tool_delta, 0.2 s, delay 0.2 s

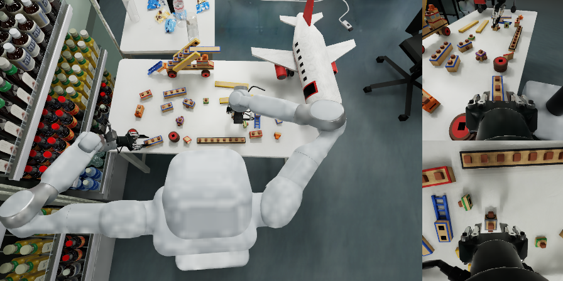R 118 1186 556, 2 97 25, -100 1 6, 47. L -330 1170 393, 66 71 24, 33 1 -94, 41. Camera 1216, -1 95 32, 100 1 0

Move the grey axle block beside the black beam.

R499500514500500500501 L500500500500500500499
